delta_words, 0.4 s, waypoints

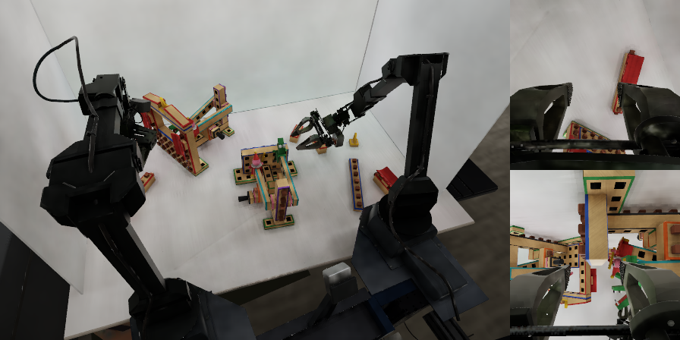R 138 700 723, -85 49 -17, 19 -2 -98, 55. L -313 548 483, -11 99 -12, -98 -8 19, 50. Camera 828, -1 76 65, 100 1 0

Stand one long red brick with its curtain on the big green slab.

R left 29 up 111 near 4 tipaway 1 tipright 1 open 1 L left 65 down 117 away 95 tipnear 6 cw 8 tipright 1 open 1
